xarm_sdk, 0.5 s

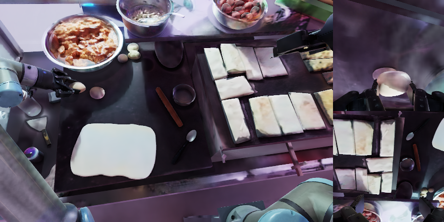R 376 -362 713, 45 1 -89, -2 100 0, 88. L 642 254 255, 16 -66 -73, 97 25 0, 48. Camera 89 2 1056, 43 -14 -89, -15 -99 8
right.set_servo_cartesian([375.5, -361.6, 712.6, 179.9, 27.1, -178.6])
right.set_gripper_position(850)
left.set_servo_cartesian([641.9, 253.9, 254.6, -179.7, 42.8, 104.5])
left.set_gripper_position(470)

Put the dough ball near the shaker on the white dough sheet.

left.set_servo_cartesian([631.5, 254.2, 259.6, -179.9, 42.7, 105.2])
left.set_gripper_position(80)
